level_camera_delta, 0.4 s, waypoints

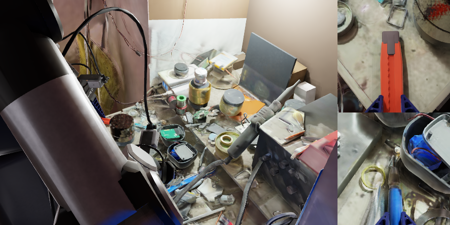R -20 761 607, 22 70 68, 98 -14 -17, 13. L -213 760 820, 61 79 -12, -19 0 -98, 17. Camera 779, 0 67 74, 100 0 0

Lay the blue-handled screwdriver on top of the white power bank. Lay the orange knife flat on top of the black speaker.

R498485497500500500487 L499491501500500500483
